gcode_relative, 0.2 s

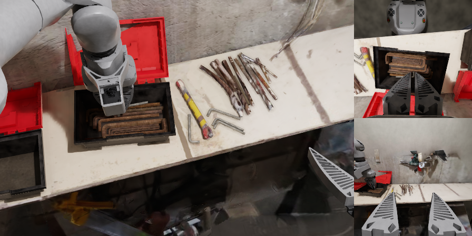R 342 -259 220, 94 1 -34, 1 -100 1, 119. L 603 117 49, 10 -1 -99, -2 100 -2, 9. Camera 64 83 874, 51 -9 -86, -18 -98 0

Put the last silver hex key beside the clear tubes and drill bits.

T2 G91 G1 X1.3 Y0.3 Z-7.1 A0.5 B-0.3 C-0.7 S11.0
